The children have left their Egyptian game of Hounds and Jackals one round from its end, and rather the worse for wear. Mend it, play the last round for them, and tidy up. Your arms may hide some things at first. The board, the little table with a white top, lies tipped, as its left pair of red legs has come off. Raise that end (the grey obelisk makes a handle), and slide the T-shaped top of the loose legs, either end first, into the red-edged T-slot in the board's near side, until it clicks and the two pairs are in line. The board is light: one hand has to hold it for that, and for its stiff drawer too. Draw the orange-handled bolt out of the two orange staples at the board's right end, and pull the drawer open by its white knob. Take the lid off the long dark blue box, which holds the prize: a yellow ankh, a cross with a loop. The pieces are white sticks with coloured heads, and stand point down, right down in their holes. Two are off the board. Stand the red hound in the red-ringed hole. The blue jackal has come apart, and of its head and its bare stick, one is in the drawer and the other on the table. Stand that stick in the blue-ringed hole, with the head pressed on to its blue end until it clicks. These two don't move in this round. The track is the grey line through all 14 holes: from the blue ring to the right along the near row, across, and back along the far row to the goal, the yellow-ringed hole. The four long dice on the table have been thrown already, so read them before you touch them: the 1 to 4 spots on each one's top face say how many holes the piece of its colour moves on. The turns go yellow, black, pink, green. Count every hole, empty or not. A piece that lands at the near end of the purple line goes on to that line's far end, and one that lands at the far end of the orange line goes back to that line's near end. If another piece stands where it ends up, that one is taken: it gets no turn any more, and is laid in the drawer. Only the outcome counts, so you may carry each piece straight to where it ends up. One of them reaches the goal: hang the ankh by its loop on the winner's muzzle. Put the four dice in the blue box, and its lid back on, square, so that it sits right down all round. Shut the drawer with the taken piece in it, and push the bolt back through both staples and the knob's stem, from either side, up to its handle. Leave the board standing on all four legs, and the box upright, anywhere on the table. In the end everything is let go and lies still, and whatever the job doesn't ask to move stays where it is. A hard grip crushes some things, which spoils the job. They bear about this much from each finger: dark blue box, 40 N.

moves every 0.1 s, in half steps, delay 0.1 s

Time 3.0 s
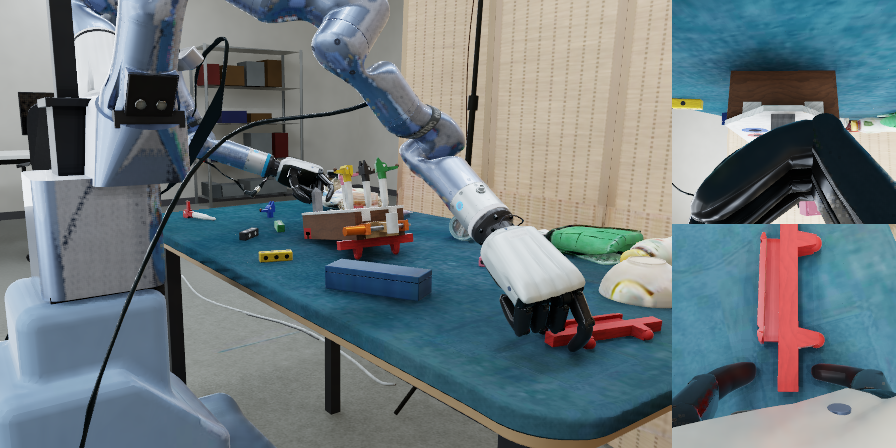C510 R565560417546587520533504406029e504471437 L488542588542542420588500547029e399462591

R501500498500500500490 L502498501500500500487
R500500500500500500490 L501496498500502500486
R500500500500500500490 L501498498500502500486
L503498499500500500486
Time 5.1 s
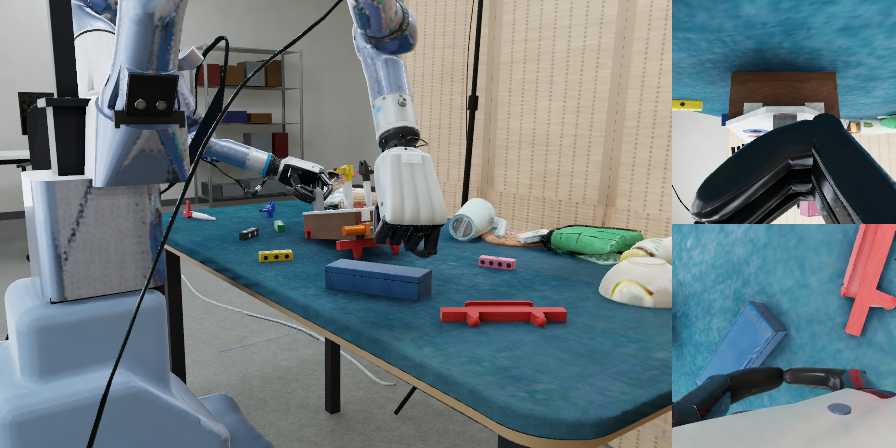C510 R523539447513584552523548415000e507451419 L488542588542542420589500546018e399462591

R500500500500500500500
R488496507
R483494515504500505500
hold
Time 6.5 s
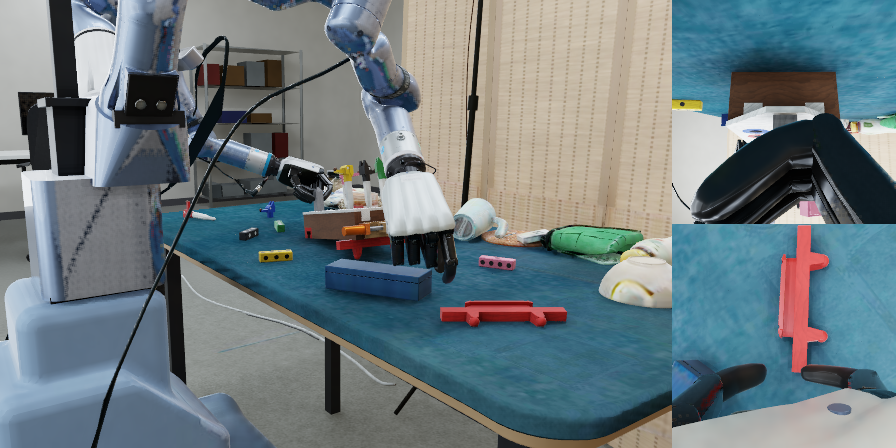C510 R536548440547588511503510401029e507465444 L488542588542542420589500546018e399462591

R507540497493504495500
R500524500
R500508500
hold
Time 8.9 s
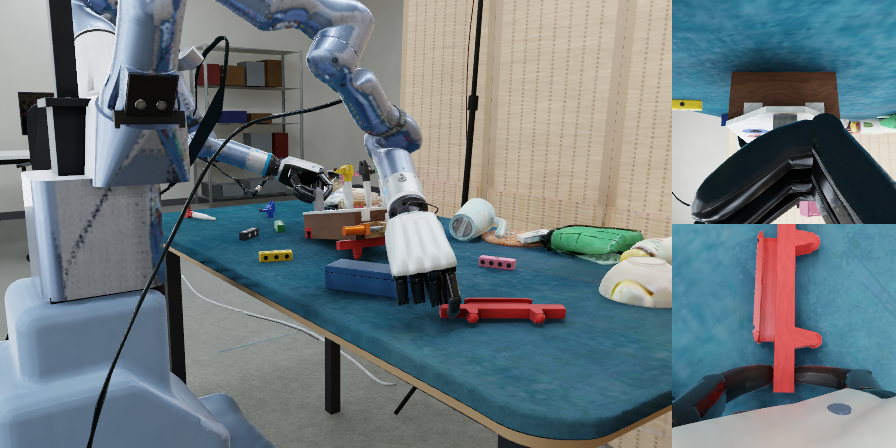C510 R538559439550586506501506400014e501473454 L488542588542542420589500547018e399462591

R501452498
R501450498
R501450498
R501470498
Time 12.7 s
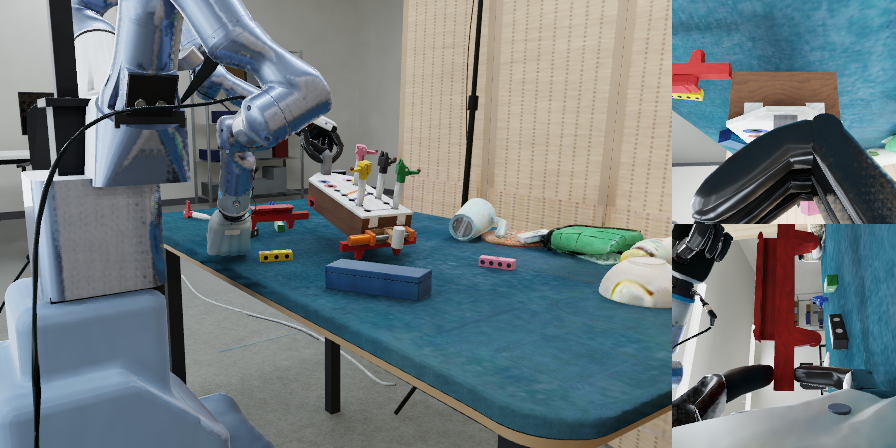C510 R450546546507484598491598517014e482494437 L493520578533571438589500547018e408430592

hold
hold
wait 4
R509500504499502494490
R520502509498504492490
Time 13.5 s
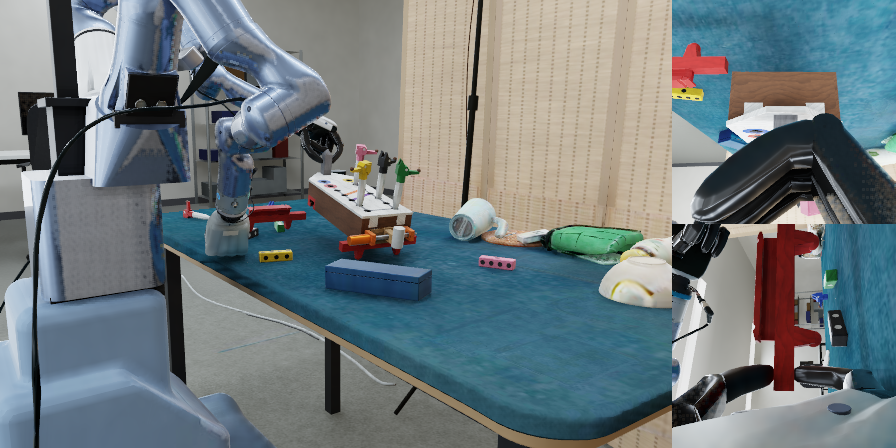C510 R449547547507484598492598517014e483494438 L493520578533572438589500547018e408430592

R529500515499502494490e524484521
R530498516e540472527
R534500514
R534502514
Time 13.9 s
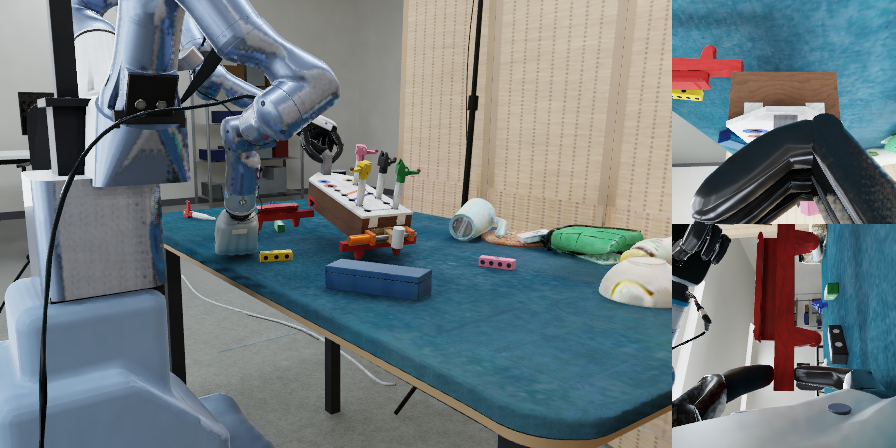C510 R454547549507484598495599516014e486491442 L493519578533572438588500547018e408430592

R525500510
R512498503e512490508
hold
hold
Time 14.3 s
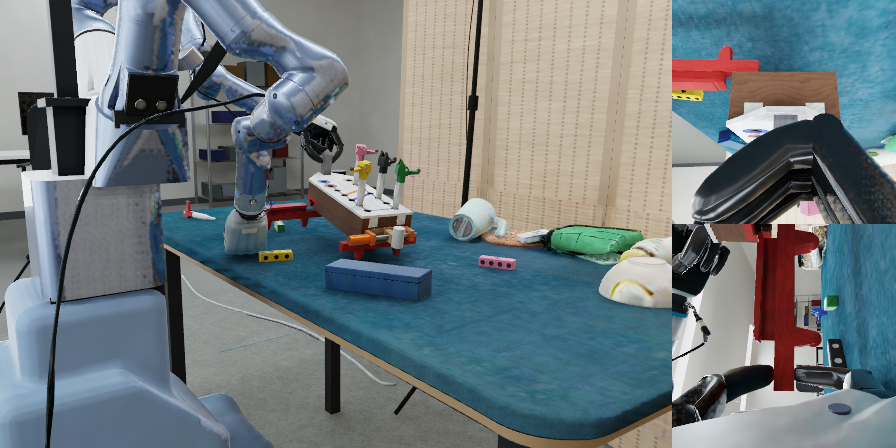C510 R457547551508484598495599516014e489489444 L493519578533572438588500547018e408430592

hold
hold
R504496501
R506492502
R509492504
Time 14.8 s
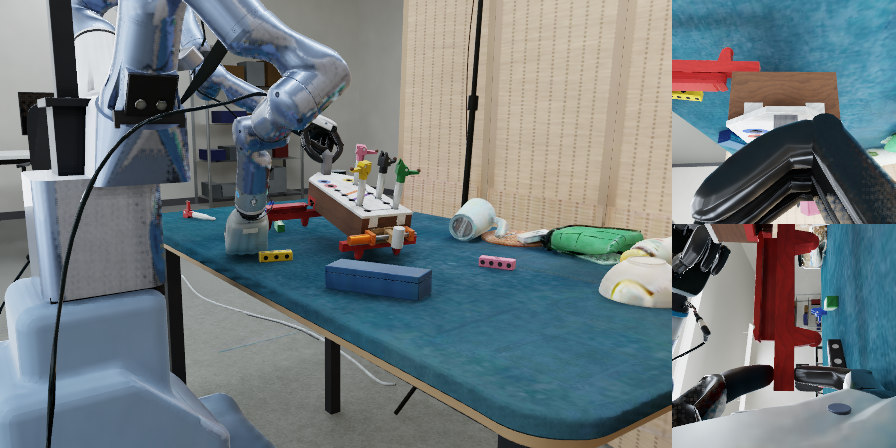C510 R458546551507484599495599516014e490488444 L493519578533572438588500547018e408430592

R513492506501500503490e523478513
R517496507e525474517
R518500505
R520502506
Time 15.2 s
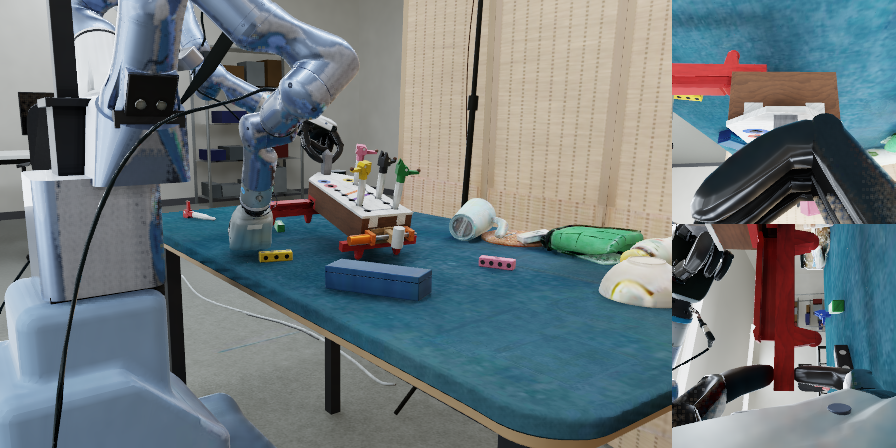C510 R460545552507484598494598517014e493485446 L493519578533572438588500547018e408430592

R519500508
R513500506
R505500503
hold
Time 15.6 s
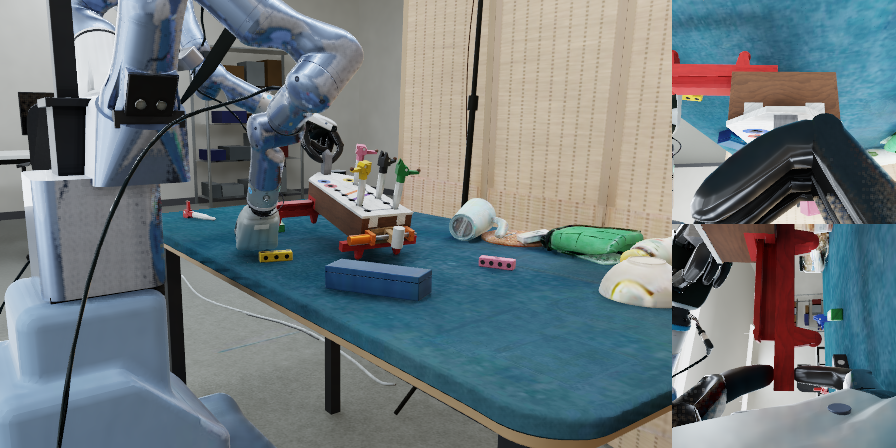C510 R463545553507484598494598516014e495482448 L493519578533572439588499547018e408430592

hold
R518500510
R534500518
R544498520
R544498520
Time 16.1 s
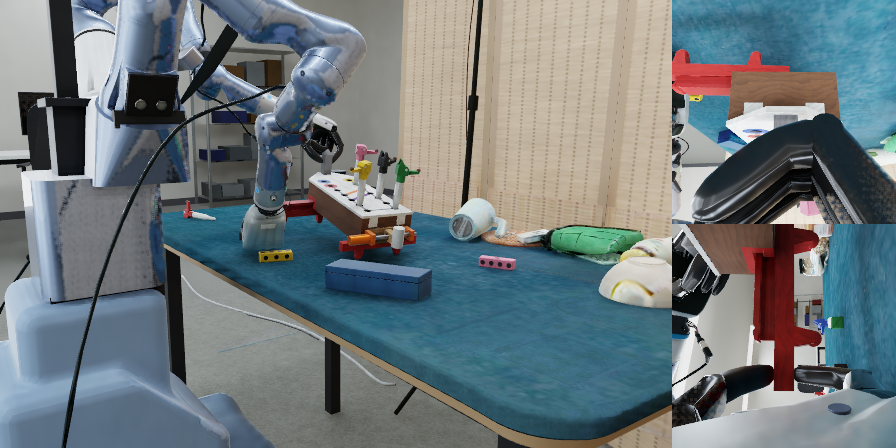C510 R466545555507484598494598516014e497480450 L493519579533572439588499547018e408430592

R544500520
R544500520
R544500520
R546500522
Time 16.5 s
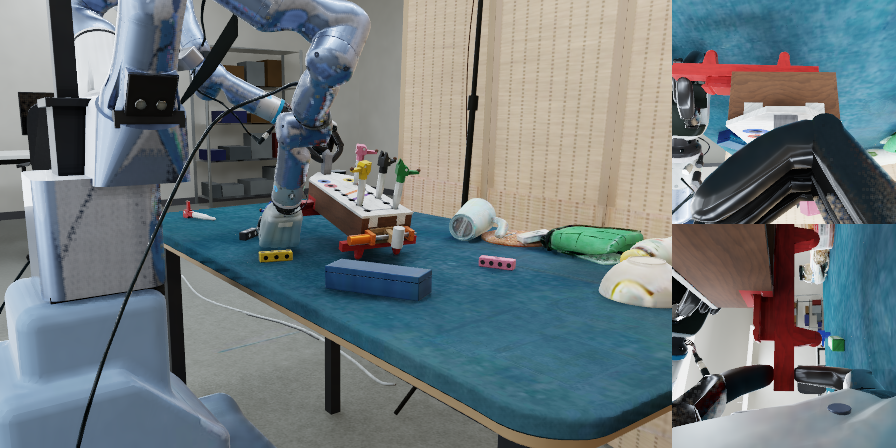C510 R474545559506484599493598516014e500472457 L493519579533572439588499547018e408430592

R545498519
R542498517e504466534
R534500514e499500504 L498502496
R528500512
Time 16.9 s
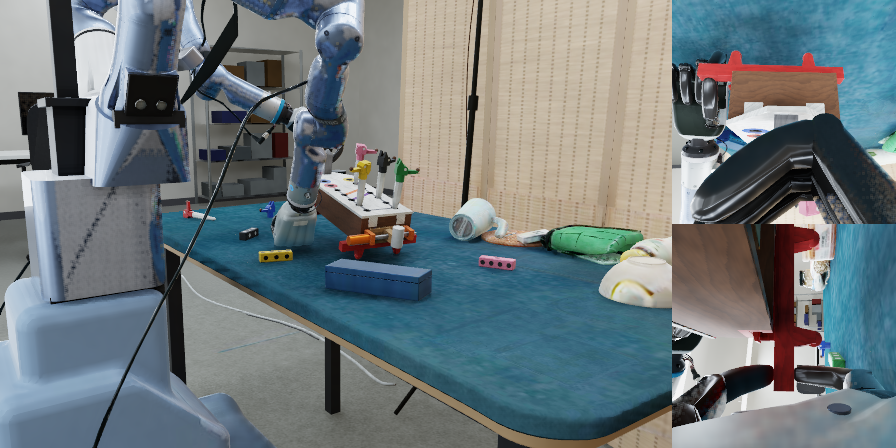C510 R480545562505484599495599516014e502466463 L493519579533572439588499547018e408429592

R519498508498506506490
R508500503
R506500502
R506500502
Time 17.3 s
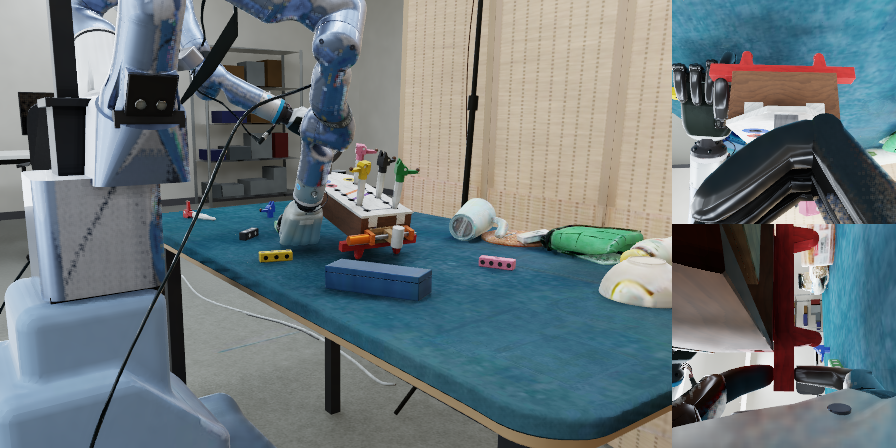C510 R483545563506485599494599516014e501468462 L493519579533572439588499547018e408429592

R506500502
R506500502
R506498502
R504498501
hold
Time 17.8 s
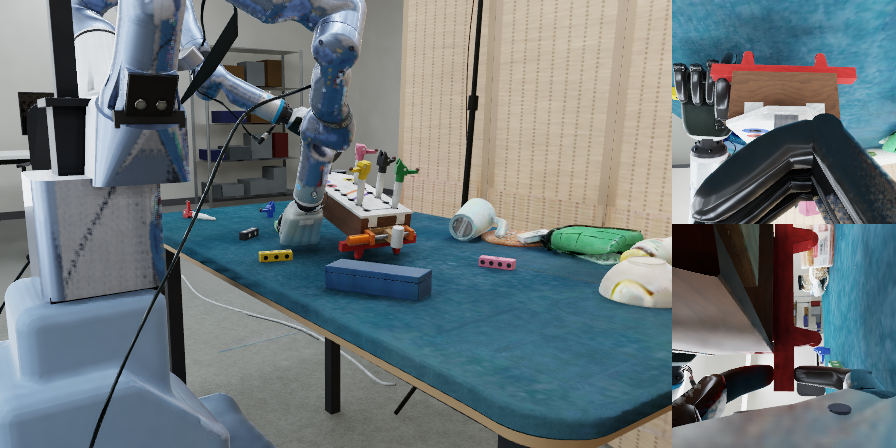C510 R483545564507485599493599516014e501468462 L493519579533572439588499547018e408430592

hold
R503500499501500498523
R503500499501500498523
R502500501500500500515
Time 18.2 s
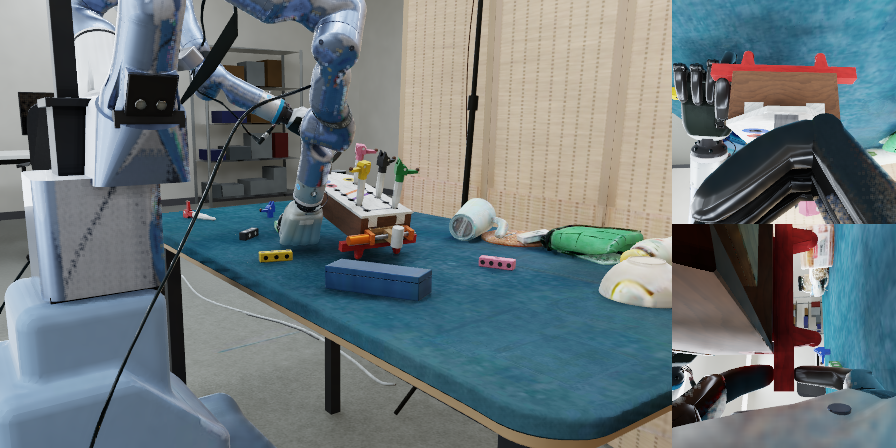C510 R484545564508484598493598516020e501468462 L493519579533572439588499547018e408430592

R492502497500498500505 L502498504
R494502498 L502498504
R494502498 L502498504
R496502499 L502498504
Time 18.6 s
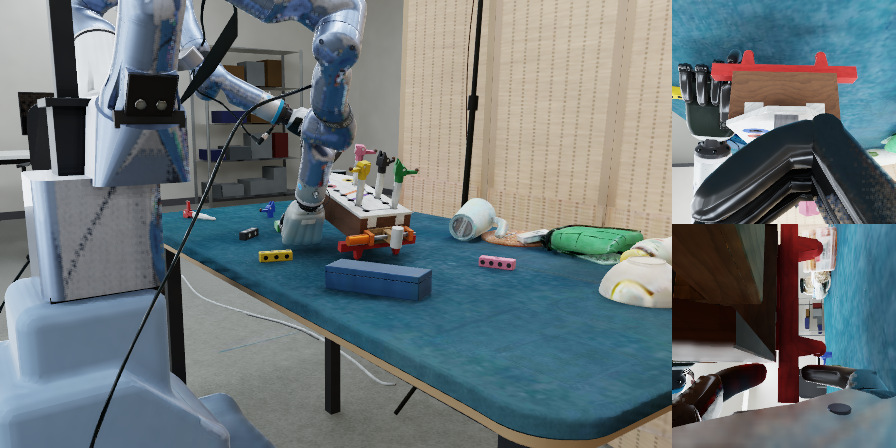C510 R484545564508484598494598516027e501467462 L493520578533572438588500547018e408430592

R485500487494500498500
R481498482492500497500
R464492471491490489500
R474490470491490484500
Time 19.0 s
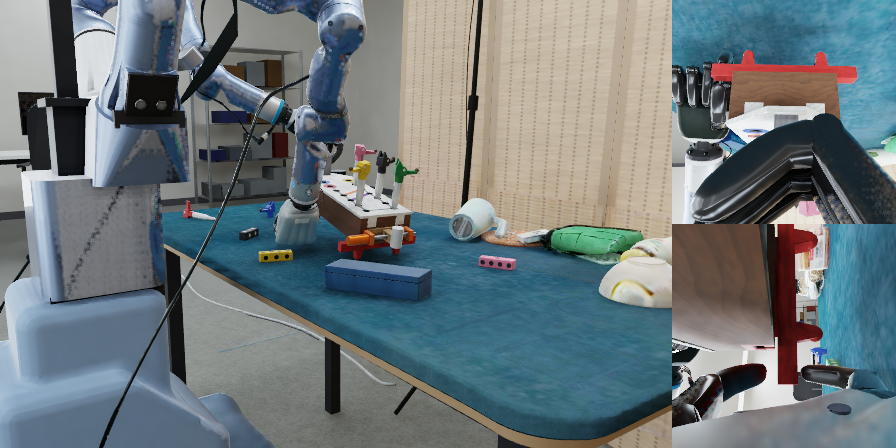C510 R481545561510489599493599512027e502462465 L493520578533572438588500547018e408430592

R475484473496484478500
R484482477496486481500
R485484475497486483500
R484470463500466461505
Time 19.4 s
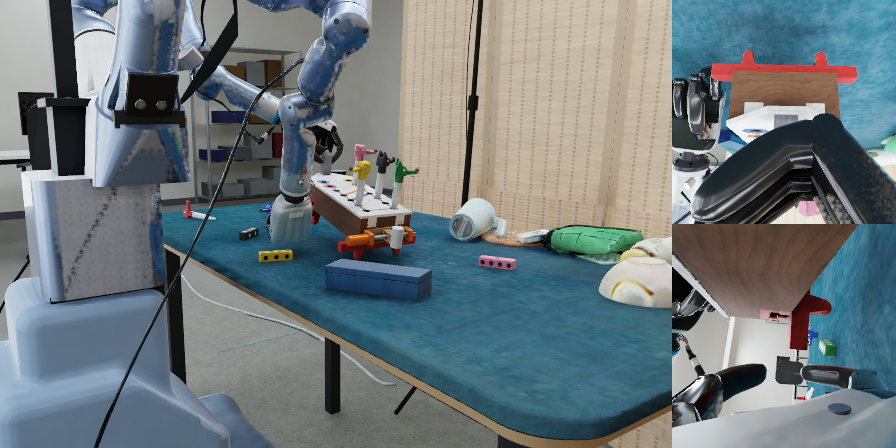C510 R477543555499493600505600507027e505461461 L493520578533572438588500547018e408430592

R483456450502446441505
R484452445503436432506 L497512508495500497490
R483454443502436433505 L493524514489500495490
R486466439505436436505 L488532518486500495490
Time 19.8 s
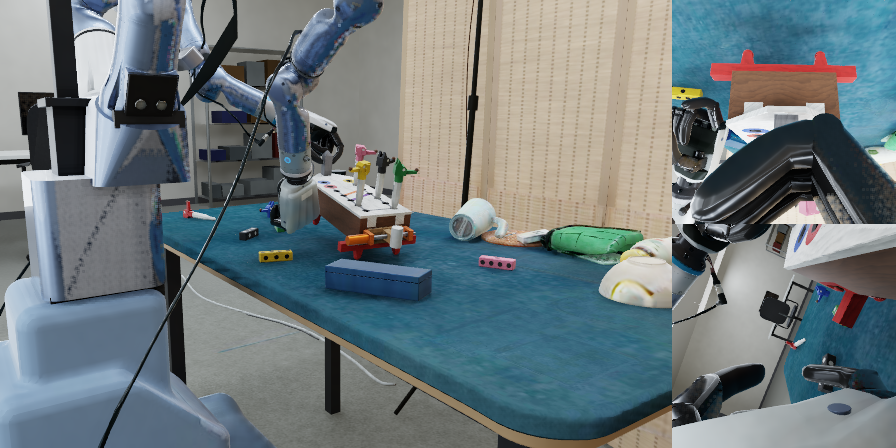C510 R473535546461500592540590517030e508452458 L493521579534570437589500547018e407432593

R488476439506434438500 L490530515487502494490
R493492435506432441500 L490530515487500494490
R495500436508430442500 L491530513489500495490
R502508436509432444500 L493526510491500496490
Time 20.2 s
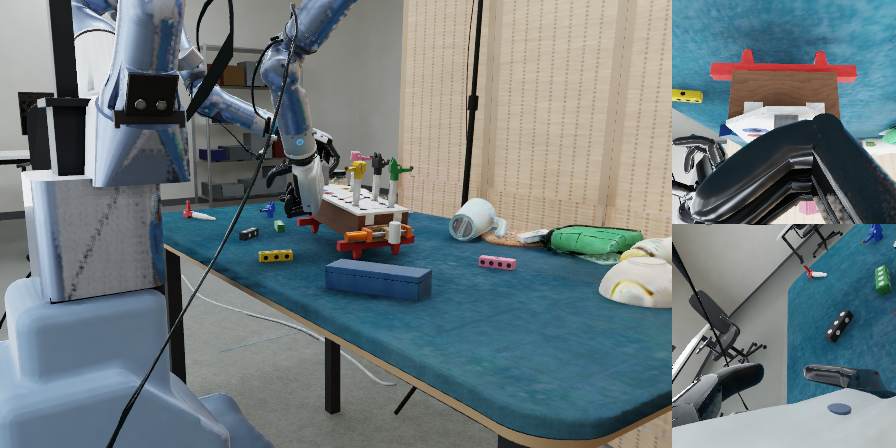C510 R470531534426522563559565547031e510443455 L491527583536562430588500547018e401440595

R506510438509434444500 L494522508493500495490
R522508443512438440500 L495516504495500497490
R533502448517442436500 L496512502497500498490
R552496453522450433500 L497506501
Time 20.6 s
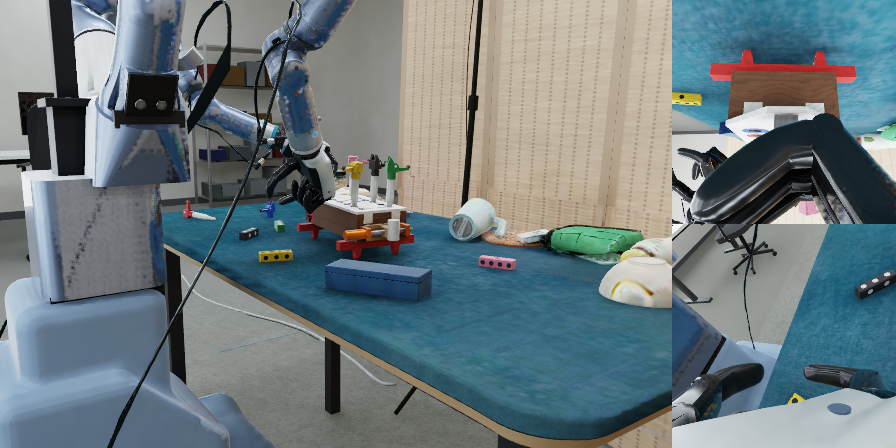C510 R473533522420553528551535579031e511441447 L490530585538558428588500547018e398446595

R558492457526454433500 L498504499
R563492461526454430500
R566498463525454428500e495504443
R565502472519454426500e497500469
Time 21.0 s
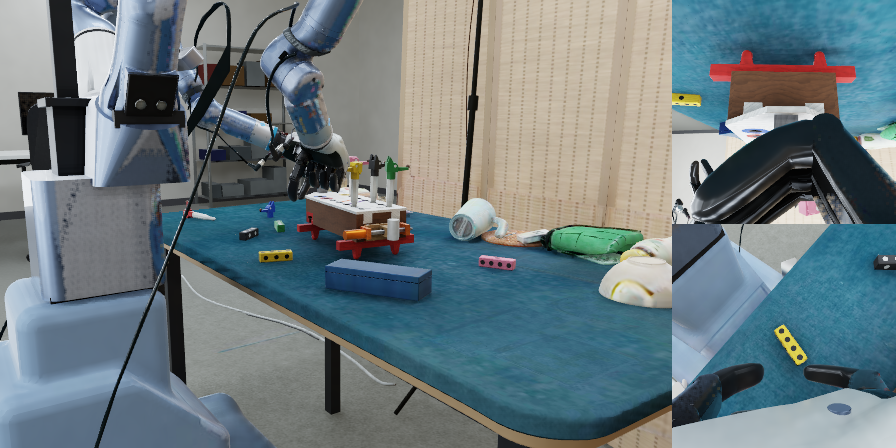C510 R484531514447583517526497596031e512442433 L490531585538557428588500547018e398447595

R563510475513454424500
R557512488507454425500
R555520494502456422500
R548520501500456425500
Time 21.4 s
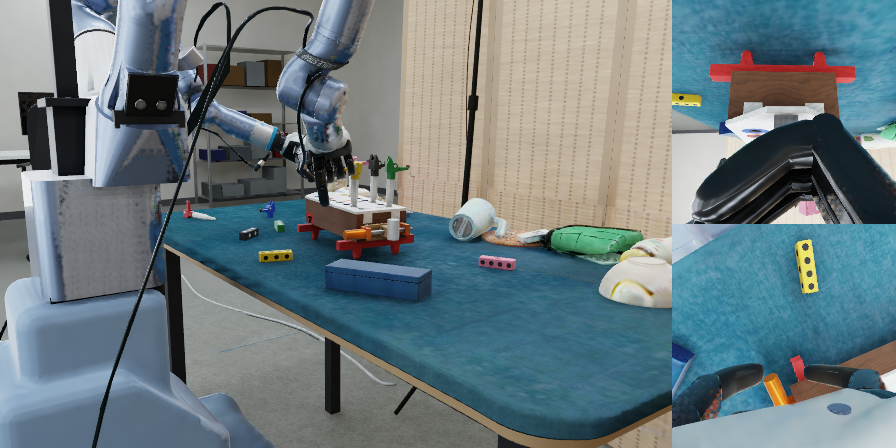C510 R496533511494599514487485598031e511443430 L490531585539557428588500547018e397447595

R543522500499458427500
R535524502498470446500
R522530503498480467500
R514530505500488483500
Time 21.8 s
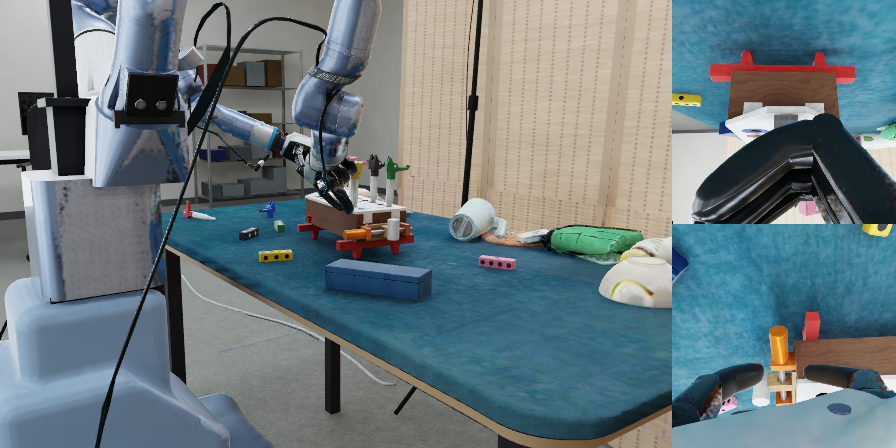C510 R505537511534592518458498591031e511446433 L490531585539557428588500547018e397447595

R509532504501496496500
R503518502
R501508498
hold
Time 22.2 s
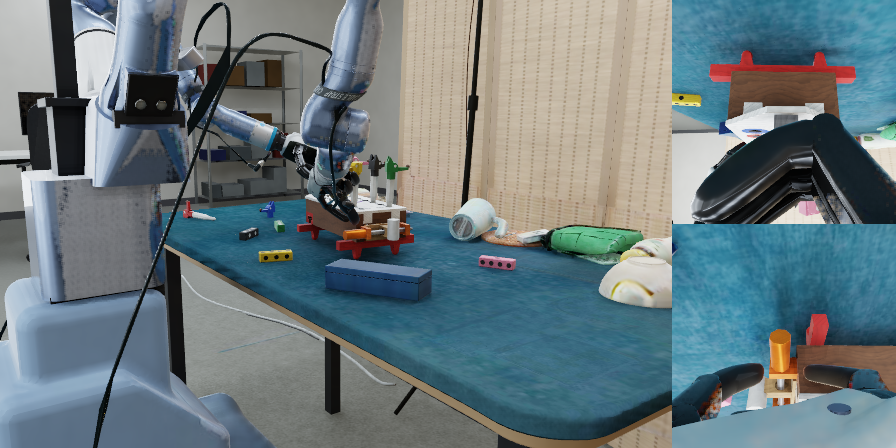C510 R507541512538591519455499590031e511450435 L490531585539557428588500547018e397447595

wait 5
R500512500
R502524501499500497500
R500530500
R499530502
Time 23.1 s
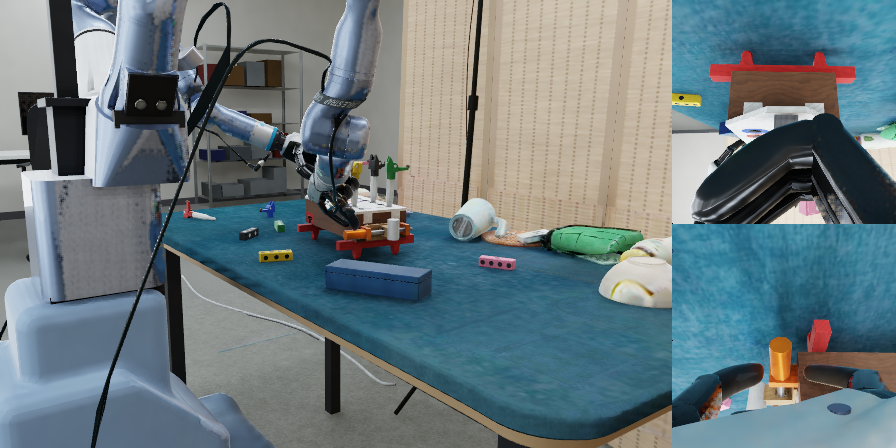C510 R507544512538590519455500589031e511452435 L490531585539557428588500547018e397447595

R500518500
R500506500
R500500500500502500466
R500500500500502500466
